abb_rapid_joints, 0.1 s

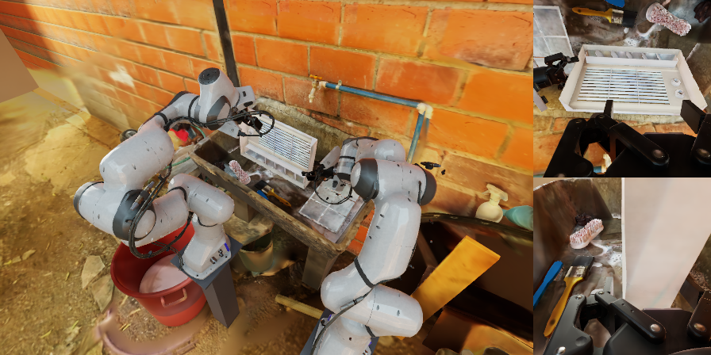R joints 15 36 16 -108 93 135 39, 540 169 122, 3 90 -43, 100 -4 -1, 89. L joints 3 -64 7 -161 3 127 5, 349 357 410, 50 -1 -86, 0 100 -2, 88. Camera -379 -241 1144, 55 39 -74, 58 -82 0
T_ROB_R: MoveAbsJ [15.4,36.5,15.7,-108.0,93.3,135.0,39.0], vmax, fine, tool0;
T_ROB_R: g_MoveTo 88.8;
T_ROB_L: MoveAbsJ [2.9,-64.0,7.5,-160.6,2.6,126.7,5.1], vmax, fine, tool0;
T_ROB_L: g_MoveTo 88.1;

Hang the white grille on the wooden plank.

T_ROB_R: MoveAbsJ [15.3,36.5,15.7,-107.9,93.4,135.0,38.5], vmax, fine, tool0;
T_ROB_R: g_MoveTo 84.9;
T_ROB_L: g_MoveTo 88.8;
